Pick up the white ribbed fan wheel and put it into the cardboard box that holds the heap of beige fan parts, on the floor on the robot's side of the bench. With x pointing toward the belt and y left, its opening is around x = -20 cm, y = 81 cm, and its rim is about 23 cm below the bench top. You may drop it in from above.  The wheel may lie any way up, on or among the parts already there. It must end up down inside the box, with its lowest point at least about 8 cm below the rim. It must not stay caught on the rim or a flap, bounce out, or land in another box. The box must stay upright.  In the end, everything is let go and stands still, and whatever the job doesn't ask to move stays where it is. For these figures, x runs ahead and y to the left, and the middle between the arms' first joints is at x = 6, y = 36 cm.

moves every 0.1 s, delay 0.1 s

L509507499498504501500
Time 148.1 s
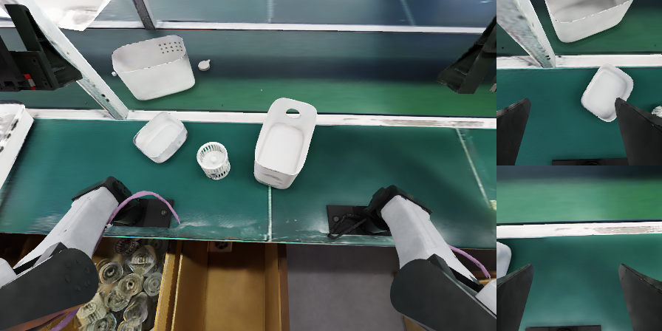C568 R591565316508552585600496493087 L415570328508556582600498491087

L519515497496509501500
L527522495493513502500
L530526494492514503500
L524523494493511503500
L522523493493511504500
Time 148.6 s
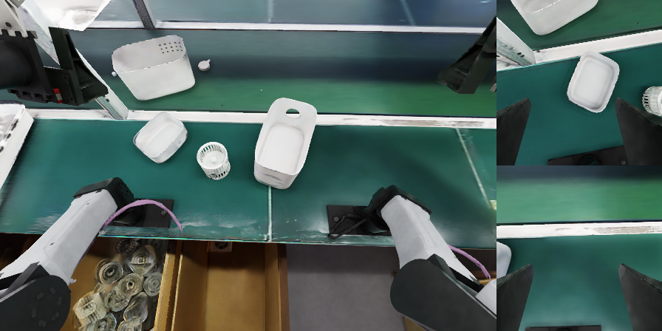C568 R591565316508552585600496493087 L427579325523563574596498471087

L523524493493512504500
L521521495494510504500
L521521495494510504500
L524522494495511504500
L521521494495510504500
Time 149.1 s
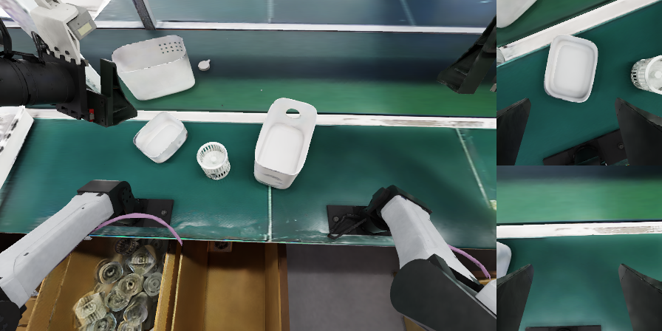C568 R591565316508552585600496493087 L438589321535571561588498452087

L521521494495510504500
L524522494495511504500
L523522494495511504500
L524524493494511505500
L526525492494511505500
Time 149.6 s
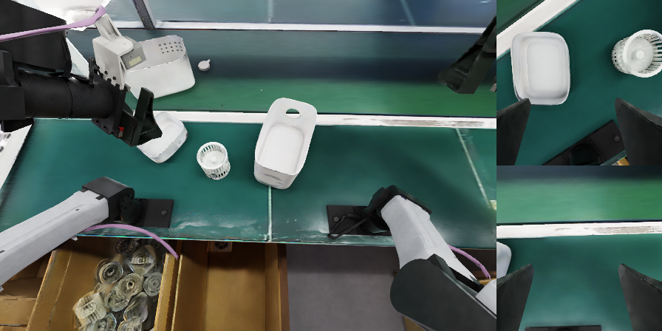C568 R591565316508552585600496493087 L449598316542577548576498436087

L526525491494511505500
L526526490495510506500
L526525489496510506500
L525525489496510506500
L516517494497505505500
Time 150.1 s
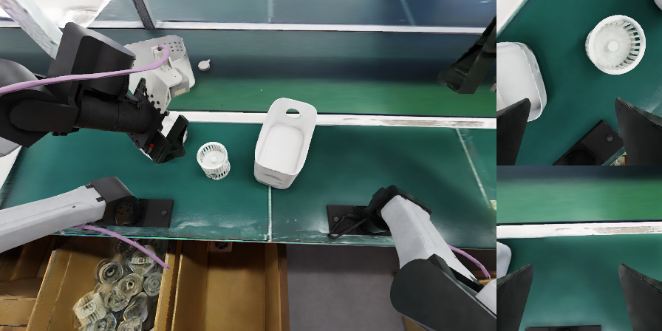C568 R591565316508552585600496493087 L461609309546583533562497421087

L513514495498504504500
L513512495499504503500
L513513494499505503500
L511512495499504503500
L509510497500503503500
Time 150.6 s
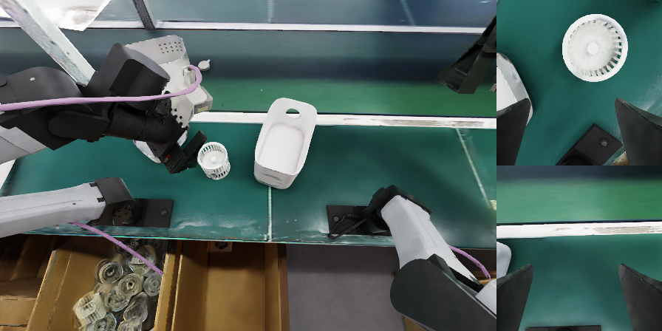C568 R591565316508552585600496493087 L467614306545585527556497417087

L508508498500502502500
L507507498500502502500
L506507498500502502500
L507507498500503502500
L506506498
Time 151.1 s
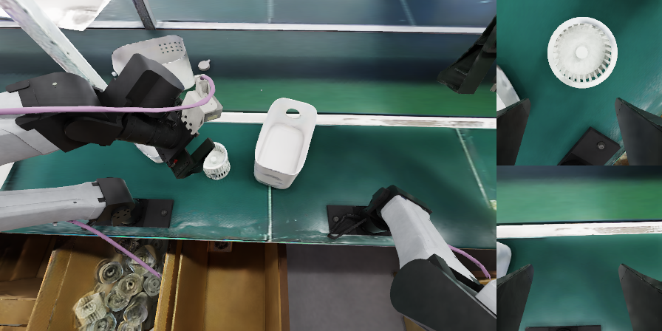C568 R591565316508552585600496493087 L469616304544586524552497415087

L504505499
L502503500
L501502501
L501502502
L501502502
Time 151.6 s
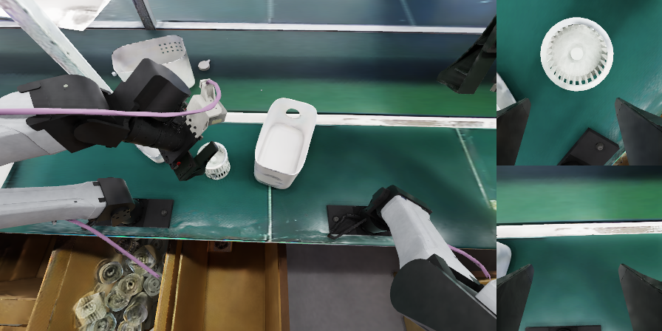C568 R591565316508552585600496493087 L470617304543587523551497414087

L501502502
L501502501
hold
hold
hold
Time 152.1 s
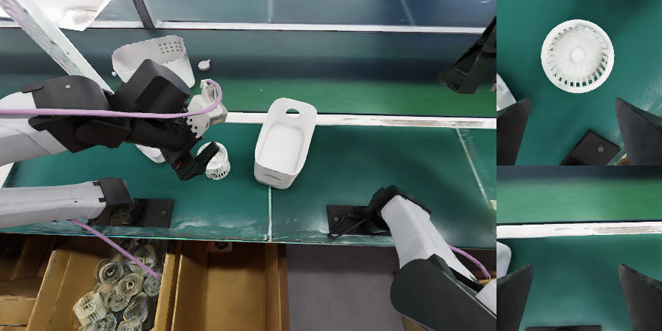C568 R591565316508552585600496493087 L470618304543587524551498414087

hold
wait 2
L504504501
L507509501
L510515502
L511519504
